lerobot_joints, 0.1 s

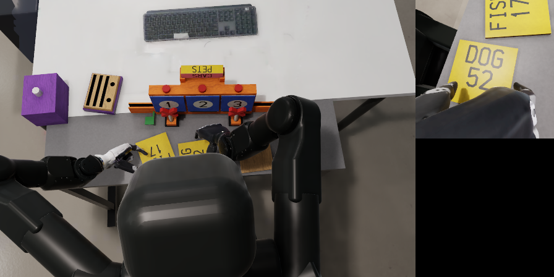R joints -94 -24 132 -12 78 15 -40, 378 0 37, -30 43 -85, 92 35 -15, 76, tips -22 72 170, -24 160 175, -27 102 120, -46 104 116, -64 103 111. L joints -81 60 -126 -22 -69 4 27, 328 177 60, -23 -78 -58, 88 8 -46, 66, tips -7 76 167, -6 156 177, 7 100 122, 26 105 118, 44 108 116. Camera 55 -34 1146, 31 1 -95, -2 -100 -2
{"right_j1.pos": -94.2, "right_j2.pos": -23.9, "right_j3.pos": 132.2, "right_j4.pos": -12.2, "right_j5.pos": 77.8, "right_j6.pos": 14.8, "right_j7.pos": -40.0, "right_grip.pos": 80, "right_thumb_x.pos": -22.2, "right_thumb_y.pos": 72.4, "right_thumb_z.pos": 170.1, "right_index_x.pos": -23.7, "right_index_y.pos": 159.6, "right_index_z.pos": 175.1, "right_middle_x.pos": -26.9, "right_middle_y.pos": 101.6, "right_middle_z.pos": 120.2, "right_ring_x.pos": -45.5, "right_ring_y.pos": 103.9, "right_ring_z.pos": 115.8, "right_little_x.pos": -63.9, "right_little_y.pos": 102.6, "right_little_z.pos": 111.1, "left_j1.pos": -80.8, "left_j2.pos": 60.1, "left_j3.pos": -126.3, "left_j4.pos": -22.5, "left_j5.pos": -69.5, "left_j6.pos": 4.0, "left_j7.pos": 26.7, "left_grip.pos": 71, "left_thumb_x.pos": -6.7, "left_thumb_y.pos": 76.5, "left_thumb_z.pos": 167.0, "left_index_x.pos": -6.4, "left_index_y.pos": 156.3, "left_index_z.pos": 176.5, "left_middle_x.pos": 6.6, "left_middle_y.pos": 99.6, "left_middle_z.pos": 121.8, "left_ring_x.pos": 25.7, "left_ring_y.pos": 105.2, "left_ring_z.pos": 117.9, "left_little_x.pos": 44.3, "left_little_y.pos": 108.3, "left_little_z.pos": 115.5}

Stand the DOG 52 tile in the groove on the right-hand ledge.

{"right_j1.pos": -95.7, "right_j2.pos": -21.2, "right_j3.pos": 134.3, "right_j4.pos": -10.8, "right_j5.pos": 80.2, "right_j6.pos": 12.0, "right_j7.pos": -40.2, "right_grip.pos": 78, "right_thumb_x.pos": -22.2, "right_thumb_y.pos": 71.9, "right_thumb_z.pos": 170.1, "right_index_x.pos": -23.7, "right_index_y.pos": 160.2, "right_index_z.pos": 175.0, "right_middle_x.pos": -26.9, "right_middle_y.pos": 101.6, "right_middle_z.pos": 120.2, "right_ring_x.pos": -45.5, "right_ring_y.pos": 103.9, "right_ring_z.pos": 115.8, "right_little_x.pos": -63.9, "right_little_y.pos": 102.6, "right_little_z.pos": 111.1, "left_j1.pos": -79.8, "left_j2.pos": 60.5, "left_j3.pos": -125.8, "left_j4.pos": -23.5, "left_j5.pos": -73.7, "left_j6.pos": 3.5, "left_j7.pos": 27.2, "left_grip.pos": 61, "left_thumb_x.pos": -6.6, "left_thumb_y.pos": 77.7, "left_thumb_z.pos": 166.9, "left_index_x.pos": -6.3, "left_index_y.pos": 154.7, "left_index_z.pos": 176.6, "left_middle_x.pos": 6.6, "left_middle_y.pos": 99.6, "left_middle_z.pos": 121.8, "left_ring_x.pos": 25.7, "left_ring_y.pos": 105.2, "left_ring_z.pos": 117.9, "left_little_x.pos": 44.3, "left_little_y.pos": 108.3, "left_little_z.pos": 115.5}
